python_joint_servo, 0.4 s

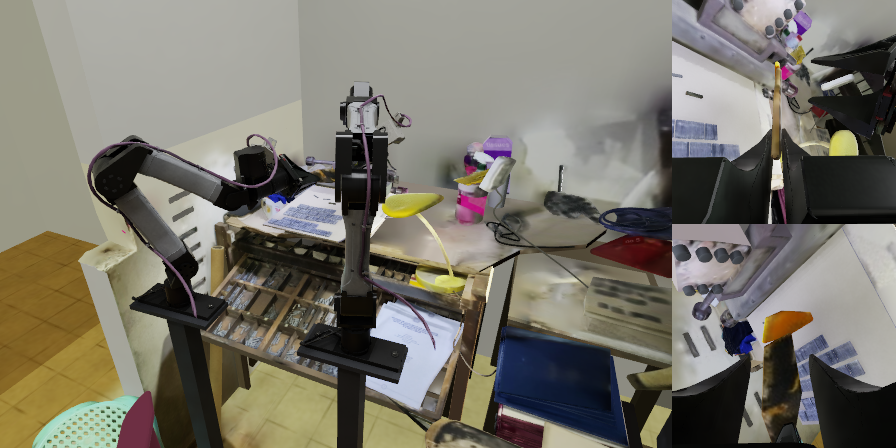R joints 18 89 94 -50 5 64, 395 -89 281, 70 13 -70, -50 -61 -61, 50. L joints -40 67 32 37 -19 -49, 322 -2 251, 93 -36 3, -25 -60 76, 6. Camera -669 -429 683, 83 30 -47, 34 -94 0
right.servo_j([0.307, 1.558, 1.648, -0.869, 0.084, 1.115])
right.gripper.move(0.050)
left.servo_j([-0.692, 1.175, 0.550, 0.651, -0.329, -0.860])
left.gripper.move(0.006)

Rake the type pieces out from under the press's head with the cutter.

right.servo_j([0.333, 1.564, 1.601, -0.806, 0.107, 1.121])
left.servo_j([-0.692, 1.175, 0.550, 0.648, -0.329, -0.860])
left.gripper.move(0.000)
